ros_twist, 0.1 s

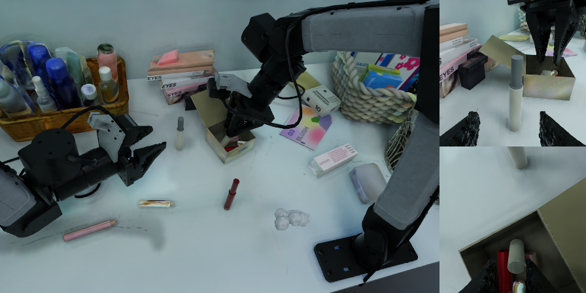R 291 -194 64, -13 49 -86, 97 -11 -21, 25. L 278 -31 75, 45 -89 -10, -89 -45 1, 47. Camera -86 -8 574, 53 -24 -81, -23 -96 13

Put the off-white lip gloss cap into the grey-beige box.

right_twist: {linear: {x: -0.001, y: -0.012, z: 0.058}, angular: {x: 0.00, y: 0.00, z: 0.00}}
right_gripper: {position: 0.025}
left_twist: {linear: {x: -0.027, y: 0.047, z: 0.092}, angular: {x: -0.04, y: -0.01, z: 0.01}}
left_gripper: {position: 0.048}
